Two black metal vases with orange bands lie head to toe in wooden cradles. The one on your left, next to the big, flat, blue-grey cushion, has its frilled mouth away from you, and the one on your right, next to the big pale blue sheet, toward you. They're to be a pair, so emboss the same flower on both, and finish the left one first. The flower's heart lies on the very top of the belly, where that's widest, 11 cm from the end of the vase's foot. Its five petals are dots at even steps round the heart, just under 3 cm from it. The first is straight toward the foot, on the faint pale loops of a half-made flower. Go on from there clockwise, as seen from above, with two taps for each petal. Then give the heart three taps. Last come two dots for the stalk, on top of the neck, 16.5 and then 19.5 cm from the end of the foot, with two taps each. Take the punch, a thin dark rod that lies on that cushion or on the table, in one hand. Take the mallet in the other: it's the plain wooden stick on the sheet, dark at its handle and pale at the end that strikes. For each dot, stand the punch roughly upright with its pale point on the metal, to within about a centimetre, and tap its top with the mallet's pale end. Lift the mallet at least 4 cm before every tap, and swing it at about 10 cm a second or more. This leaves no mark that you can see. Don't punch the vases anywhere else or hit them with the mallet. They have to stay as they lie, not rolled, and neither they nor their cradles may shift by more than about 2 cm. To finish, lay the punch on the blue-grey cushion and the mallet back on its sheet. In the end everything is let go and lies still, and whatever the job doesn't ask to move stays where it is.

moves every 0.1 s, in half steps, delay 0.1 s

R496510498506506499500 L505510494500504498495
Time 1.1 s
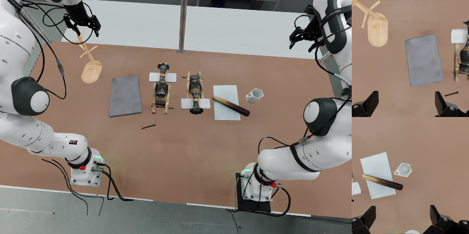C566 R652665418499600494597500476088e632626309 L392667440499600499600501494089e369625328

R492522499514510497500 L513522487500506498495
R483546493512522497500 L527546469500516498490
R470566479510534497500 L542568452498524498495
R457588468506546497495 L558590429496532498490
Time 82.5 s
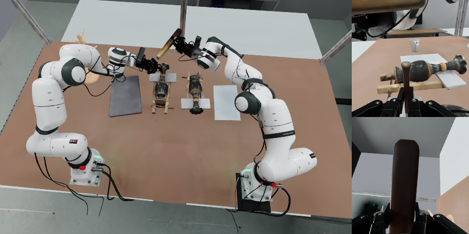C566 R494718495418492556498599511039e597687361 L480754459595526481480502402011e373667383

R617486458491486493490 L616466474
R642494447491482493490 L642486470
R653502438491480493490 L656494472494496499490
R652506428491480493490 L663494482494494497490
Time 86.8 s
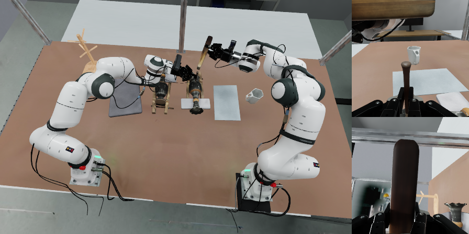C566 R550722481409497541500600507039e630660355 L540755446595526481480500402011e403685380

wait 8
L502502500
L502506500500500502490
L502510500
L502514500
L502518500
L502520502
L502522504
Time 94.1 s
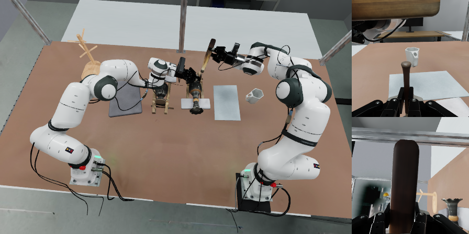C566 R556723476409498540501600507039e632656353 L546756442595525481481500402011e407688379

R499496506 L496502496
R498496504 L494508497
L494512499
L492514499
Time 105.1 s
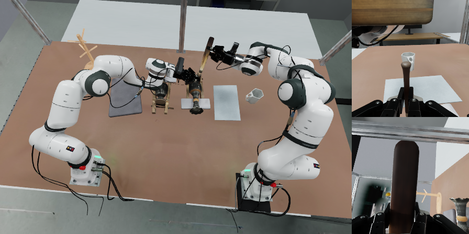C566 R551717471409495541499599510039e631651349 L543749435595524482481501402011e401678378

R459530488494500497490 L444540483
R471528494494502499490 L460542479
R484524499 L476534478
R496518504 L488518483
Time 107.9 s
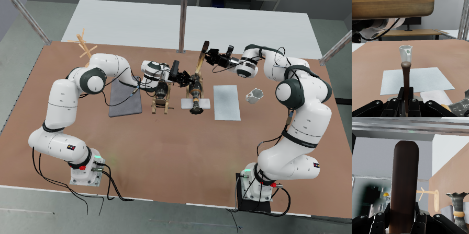C566 R545722469409497541500600507039e629652350 L535755433595526481481500402011e397675379

L508520501
L510522501
L512524503
L512528503
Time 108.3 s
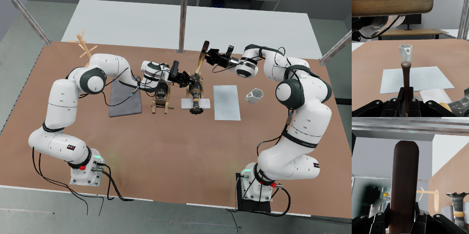C566 R545722469409498541500600507039e629653350 L535756433595527481481500402011e397675379

L514532503
L500500500
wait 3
R494542499
R488584497
R490622499
R490646503
R495560508
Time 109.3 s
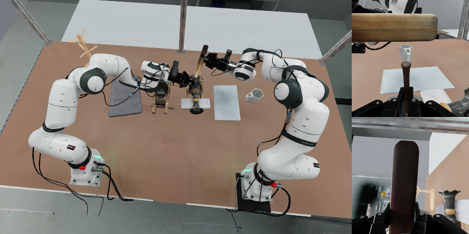C566 R544733467409499541502600507039e629656352 L535756433595526481481500402011e397675379

R495462516
R499394516
R499352512
R498424504
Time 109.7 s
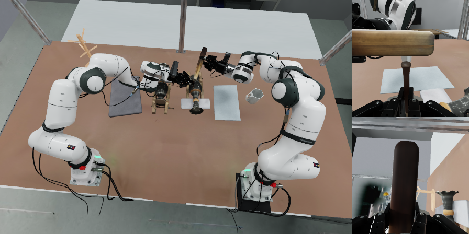C566 R543732469409496541499600508039e629659355 L535756433595526481481500402011e397675380

R500514496
R499606490496498496490
R501660490494498499490
R500584498
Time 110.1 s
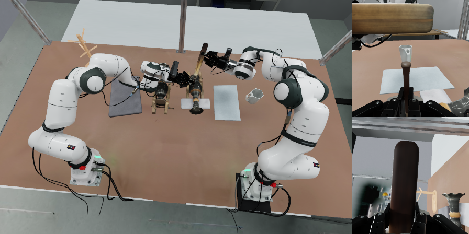C566 R543730469409498542501600508039e629655352 L535756433595526481481500402011e397675380

R496484504
R495396508 L502484502
R497352506 L502466502
R496378502 L501452506
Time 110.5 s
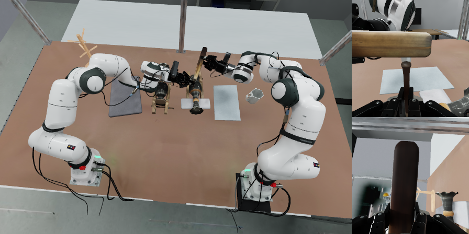C566 R543732469409495542499600508039e629659355 L535756433595526481481500402011e396674379

R498424500495498494490 L499442508
R497474508495498494490 L492458527
R496506520494498497490 L488478541
R495522531494496497490 L486516545
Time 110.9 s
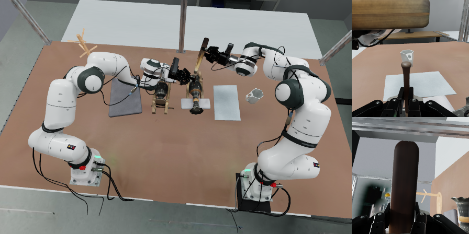C566 R543718471409496542500599510039e628653350 L535749435595525482481502402011e396672379

R492526541494496499490 L490548545496504504490
R491528539496496498490 L497554530496504502490
R491528533496496498490 L506552520496504502490
R492522525496496498490 L513538511496504502490
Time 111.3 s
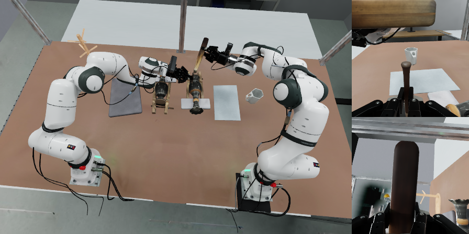C566 R543720474410496542500600509039e628655352 L532752440595526483483501402011e395674380

R494516519496496498490 L515524509498506502490
R495508514496496498490 L513512507
R495506510496496496490 L513508507
R495506510496496496490 L510510505
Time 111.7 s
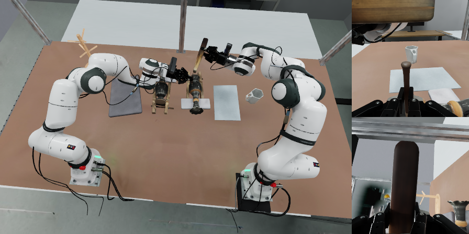C566 R543722476410496543500600509039e628657354 L532755440595525483483500402011e396677381

R495506508496496496490 L510512505
R495504508 L508512505
R497504508 L507508507
R498504504 L505504506
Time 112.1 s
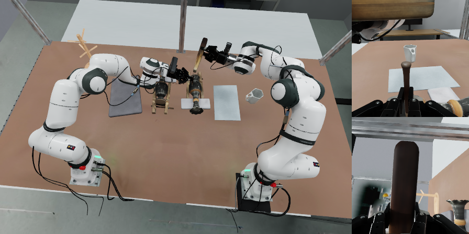C566 R542722477409498541501600508039e627657354 L533756441595526481480500402011e397678381

R500504502
hold
L498496498
L498496498
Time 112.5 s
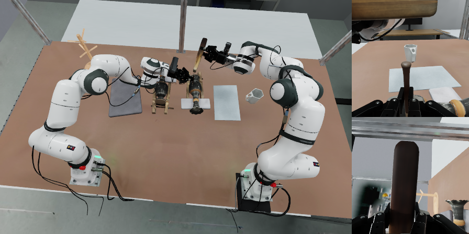C566 R542723477409498541501600507039e627658354 L534756441595526481480500402011e398680381

L498498496
L498498496
L498498496
L498498496
L498498496
L498498496
L498498496
L498498496
L498498496
L498498496
L498498496
L498498496
L498502496
L500506498
L500510498
L502514500
L502516500
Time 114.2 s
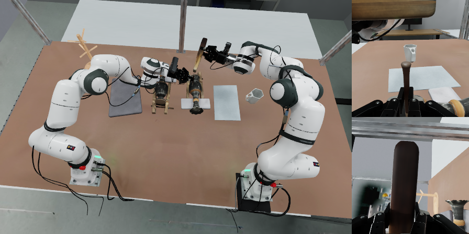C566 R542723477409498541501600507039e627658354 L534756441595526481480500402011e398679381

L504520502
L504522502
L506526501
L506530501
L508534501
L508538501
L508542501
L500500500
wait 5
R500540498
R500582498
